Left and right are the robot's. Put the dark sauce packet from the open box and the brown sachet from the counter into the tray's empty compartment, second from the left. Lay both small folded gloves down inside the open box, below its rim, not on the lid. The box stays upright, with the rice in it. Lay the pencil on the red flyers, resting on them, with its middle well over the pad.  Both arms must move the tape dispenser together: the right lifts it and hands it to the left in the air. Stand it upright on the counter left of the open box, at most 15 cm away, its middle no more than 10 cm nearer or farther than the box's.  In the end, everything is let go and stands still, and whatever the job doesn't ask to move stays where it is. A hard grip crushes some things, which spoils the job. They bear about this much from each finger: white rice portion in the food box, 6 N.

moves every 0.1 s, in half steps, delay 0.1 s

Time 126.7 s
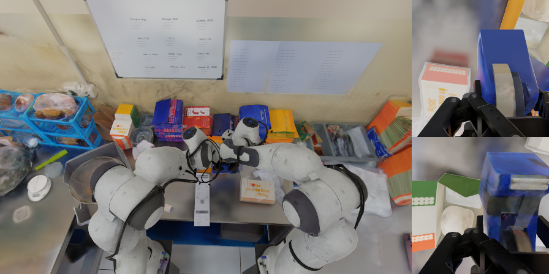C555 R529770393481598498514501401078e578645300 L520771390542591504489500599058e448646303

R504508490498498500507 L506490506
R505512486 L510484508
R505512486 L512484507
R506510490 L512486505
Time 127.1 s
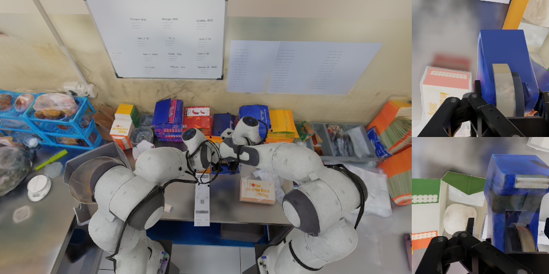C555 R529770392481598497514500401085e578645300 L520771391542591505489500599058e448646303

R506510492 L510488504
R504506496 L506492502
L502496498
hold
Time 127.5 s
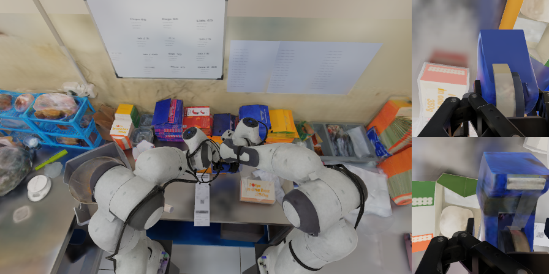C555 R530772391482598496514499401085e578645300 L521770391543590506489499599058e448646303

R514480505
R528462507
R546440508
R562422509
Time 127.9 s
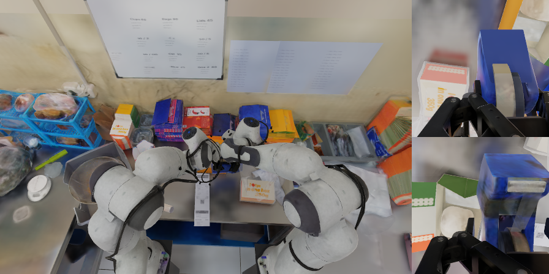C555 R531770392481598497514499401085e580645298 L521770391543590506489499599058e448646303

R570414509
R578412508
R583418510
R583426510
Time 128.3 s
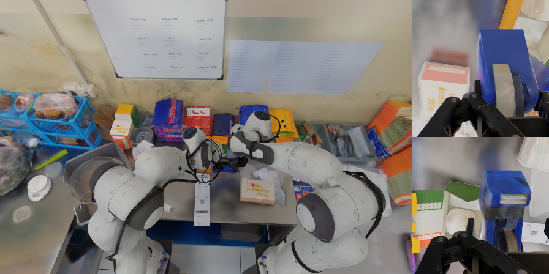C555 R541759393479598497513500401085e587644293 L521770391543590505489500599058e448646303

R585428512502498494500 L488502501500490498490
R587430514502498494500 L476502503500478498490
R581434512502498494500 L470500505500474498490
R571442513502498494500 L456500508502464500490
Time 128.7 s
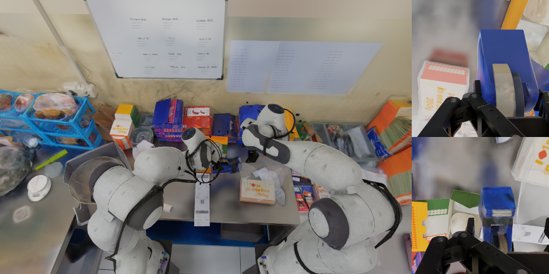C555 R552750394478598497513500401085e593643289 L519771391543590507482501598058e447645303

R562450509500498492500 L448500508504456500490
R544464508500498492500 L438500511504450502490
R532476507502498492500 L434500509504450502490
R522484507502498490500 L436498507504450502490
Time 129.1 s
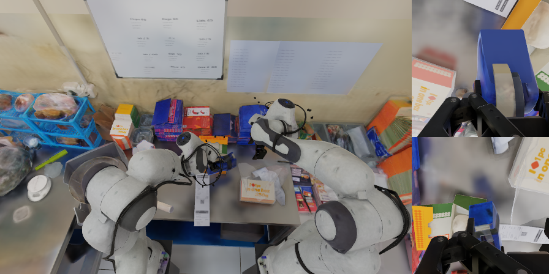C555 R557745395477597497513500401085e596643286 L511772393540590516458502591058e442645302

R520488505502498490500 L436496509506450502490
R518488505502498492500 L438496509506448500490
R518488505502498492500 L438496511506448500490
R514488503500500494500 L438496511506450500490
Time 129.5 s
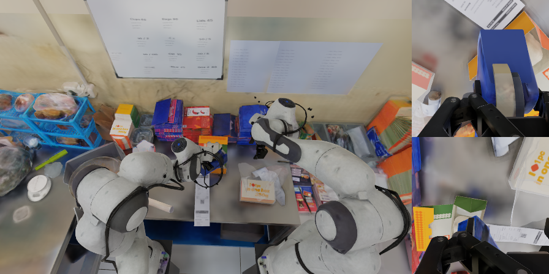C555 R558745395479598497515500401085e596643286 L501772394533591526434502575058e438644300

R510490502 L438496511506450502490
R506494500 L439496513506450502490
L438498511506448500490
L438500511506450500490
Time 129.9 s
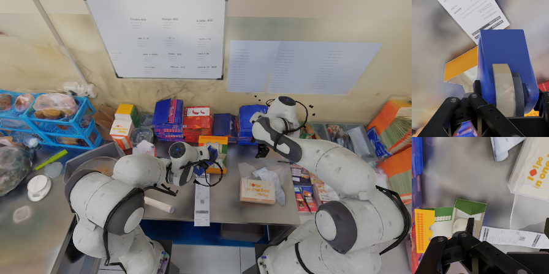C555 R560744396481598497515500401085e596643286 L491772396522591535414501551058e436643297

L438502507506450500490
R496502498 L440504505504450500490
R496502498 L444504503504452500490
R496502498 L464504500502466500490
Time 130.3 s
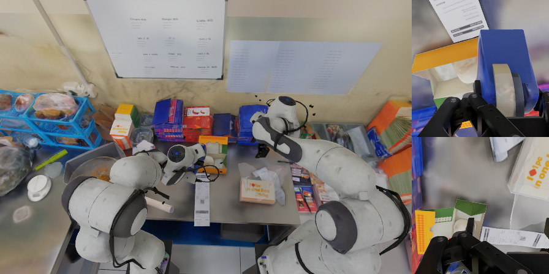C555 R560744396481598497514499401085e596643286 L482772397512590541404500529058e438643294

L470504497502470500490
L476504495500474500490
L478504495500474500490
L482502495500480500490
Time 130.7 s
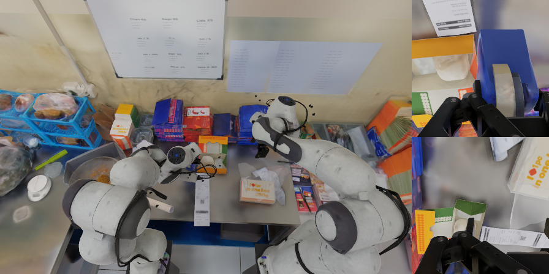C555 R560744396481598497514499401085e596643286 L475773398505590542401500511058e439643293

L484500497502484500490
L488500499502486500490
L488500499502486502490
L490502496502484502490
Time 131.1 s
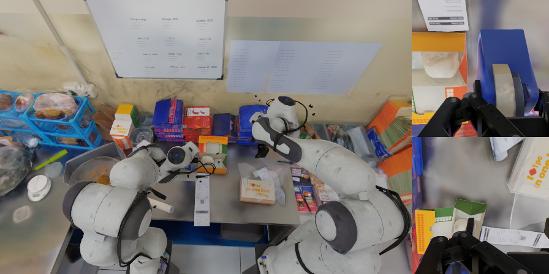C555 R560744396481598497514499401085e596643286 L472773398501590543400500503058e440643292

L492500498502486502490
L500498500502492500490
L504496502
L510496502
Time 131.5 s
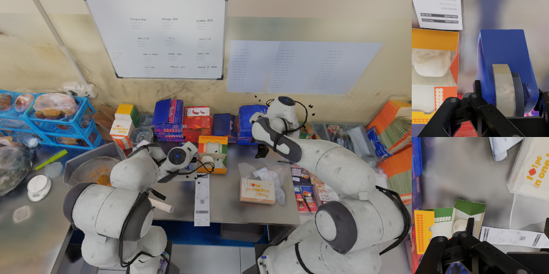C555 R560744395481598496514499401085e596643286 L470774398498590543400500496058e441643291

L512496499
L512496499
L512496499
L512496499
L510498500
L508498500
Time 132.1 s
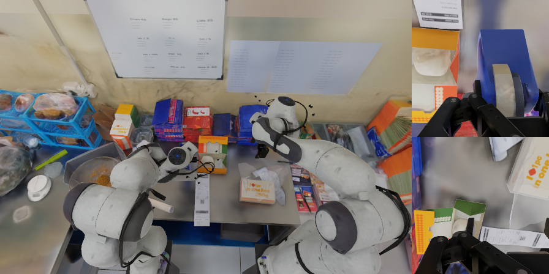C555 R560744395481598496514499401085e596643286 L471773398498590543400500496058e441643291

L506498502
L504500502
hold
hold
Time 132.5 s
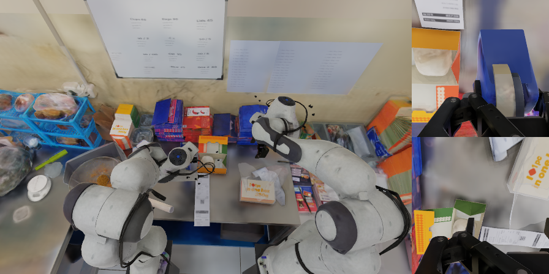C555 R560744395481598496514499401085e596643286 L471773397498590543400500496058e441643291

hold
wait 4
L509508522
L514516541
L514536549
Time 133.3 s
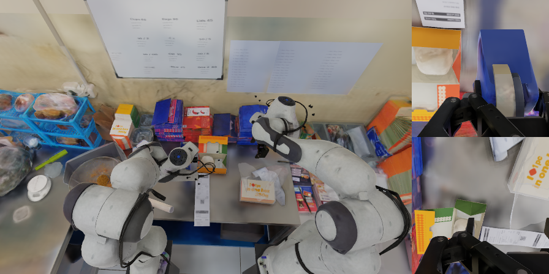C555 R560744396481598497514499401085e596643286 L472773399498589545400499497058e441643293

L512560551
L506580540494498498490
L505592528492498496490
L505574520492498496490
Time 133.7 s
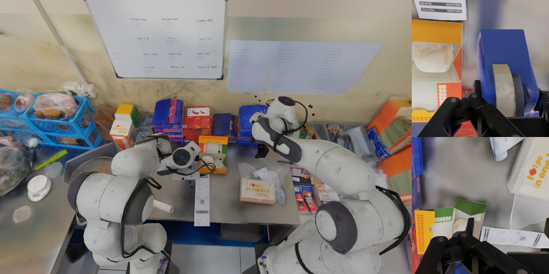C555 R560744396481598497514499401085e596643286 L473779403497589546400498497058e439645304

L507566514492498496490
L503556512
L498550510
L498540508
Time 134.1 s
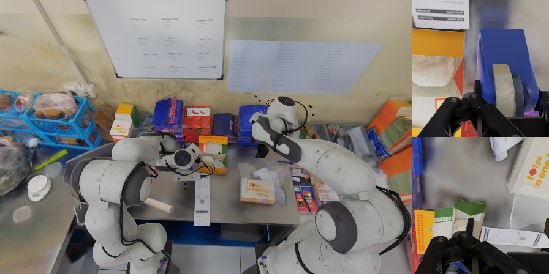C555 R560744396481598497514499401085e596643286 L474787404498590544400500497058e436648314

L500538506
L502534504
L502530502
L502530502
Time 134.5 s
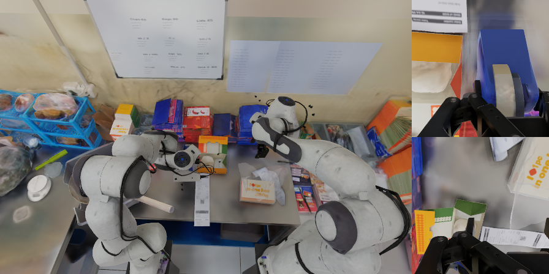C555 R560744396481598497514499401085e596643286 L473791405499590544400500497058e434649318

L504532502
L504528500
L504530500
L504530500
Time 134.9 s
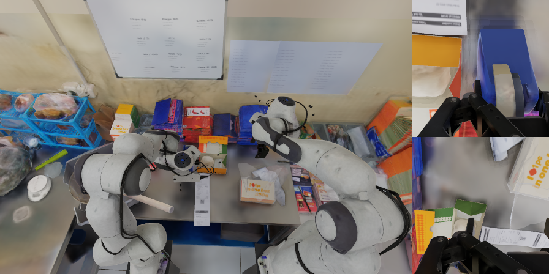C555 R560744396481598497514499401085e596643286 L473793405499590544400500497058e434650321

L502526500
L504522498
L504518498
L504516498
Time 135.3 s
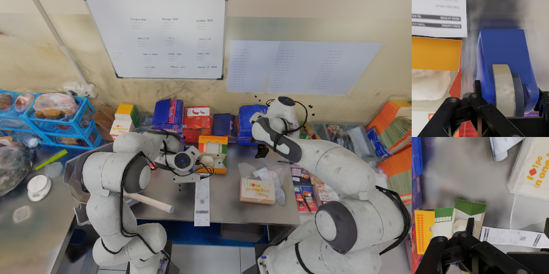C555 R560744396481598497514499401085e596643286 L473794405499590544400500496058e433651322

L502514498
L502514498
L502514498
L502512498
L502508498
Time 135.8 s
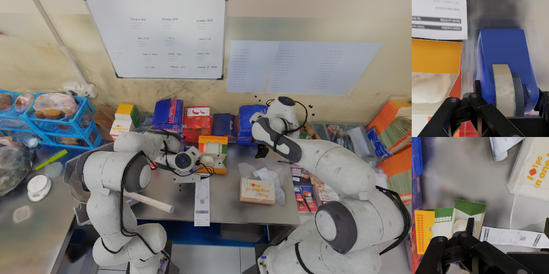C555 R560744396481598497514499401085e596643286 L474796405498590543400500496058e433651323

hold
hold
hold
L500500500500500500527
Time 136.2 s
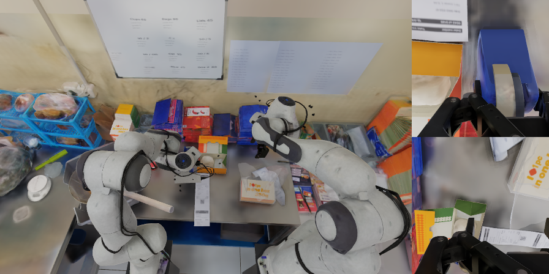C555 R560744396481598497514499401085e596643286 L474796405498590543400500496058e433652324

L500500500500500500527
L500500500500500500527
L500502498500500500520
L497508488498500500508
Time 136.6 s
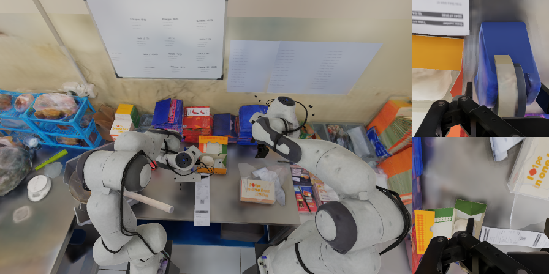C555 R560744396481598497514499401085e596643286 L474794407499589545400500497085e433652324

L495512482
L495512484
L495512484
L495508488
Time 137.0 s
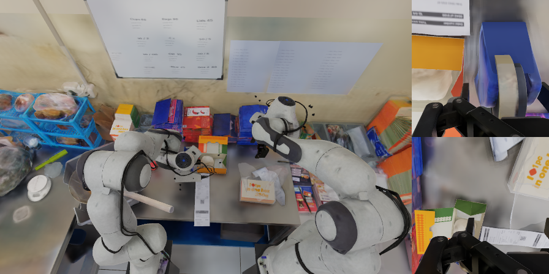C555 R560744396481598497514499401085e596643286 L474795406499590544400500497084e433652324

L496506492
L498502498
hold
L500484502
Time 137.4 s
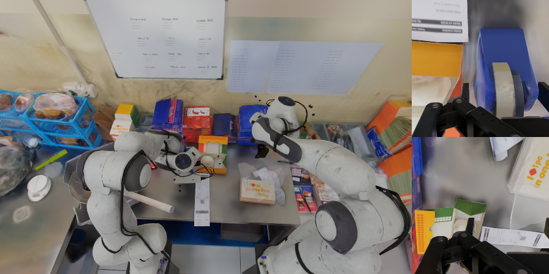C555 R560744396481598497514499401085e596643286 L474796405498590543400500496084e434651323

L500466502
L500440498
L500414494
L499386484
L493398480504504504500
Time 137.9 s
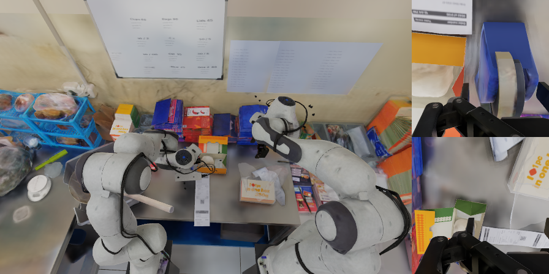C555 R559744396481598497514499401085e596643286 L475790406499591541400502495084e435649318

L487386473506504504500
L485380469506504504500
L488370467506504502500e530474318
L491380468508506502500e516482337
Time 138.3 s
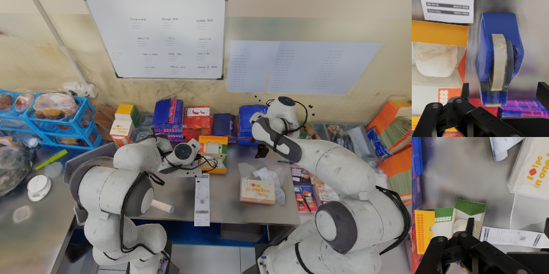C555 R559744396481598497514499401085e596643286 L475774403499591540400501495084e439644299

L491394470508504504500
L491428476506504504500
L491458484
L492480492
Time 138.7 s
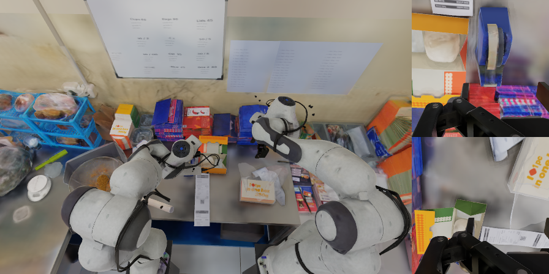C555 R559744396481598497514499401085e596643286 L475764401498590543400500495084e441643287

L492492496
L494492498
L496490500
L498490500
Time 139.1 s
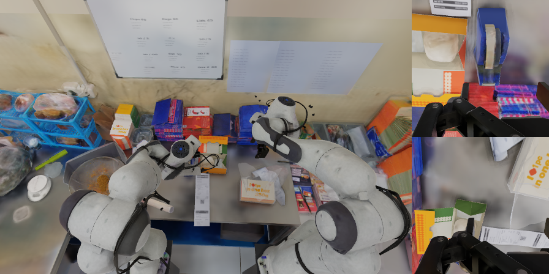C555 R559744396481598497514499401085e596643286 L474764400498590543400500496084e440643285

L498490498
L500492498
L498494498
L498496496
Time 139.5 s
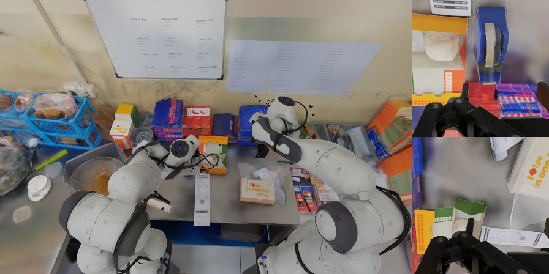C555 R559744396481598497514499401085e596643286 L474763400499590543400500497084e440643284

hold
hold
hold
hold
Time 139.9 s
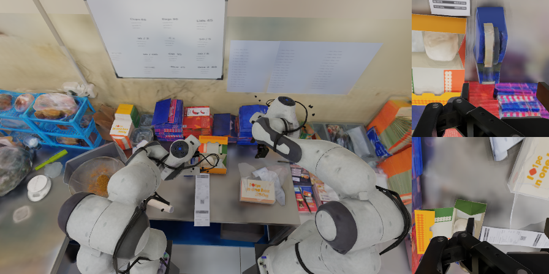C555 R559744396481598497514499401085e596643286 L474763400498590543400500497084e440643283

hold
hold
hold
hold
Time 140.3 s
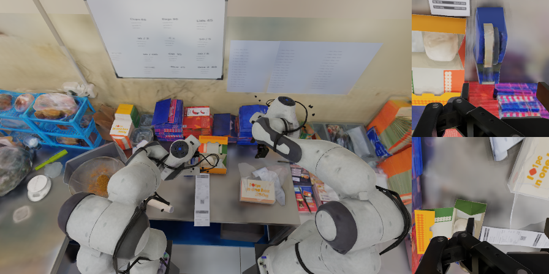C555 R559744396481598497514499401085e596643286 L474763400498590543400500497084e440643283

hold
hold
hold
hold
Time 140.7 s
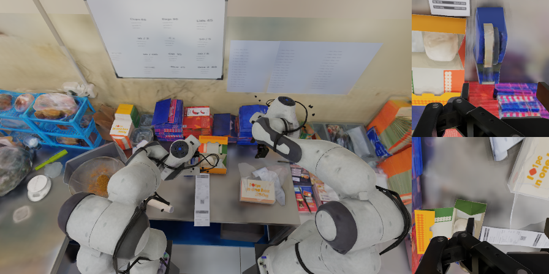C555 R559744396481598497514499401085e596643286 L474763400498590543400500497084e440643283

hold
hold
hold
hold
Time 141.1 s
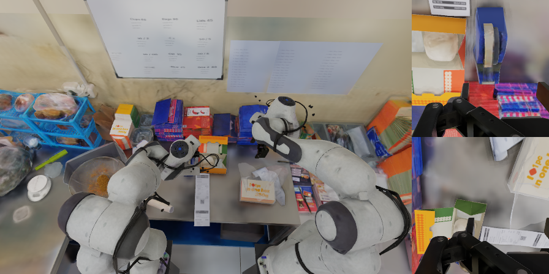C555 R559744396481598497514499401085e596643286 L474763400498590543400500497084e440643283

done
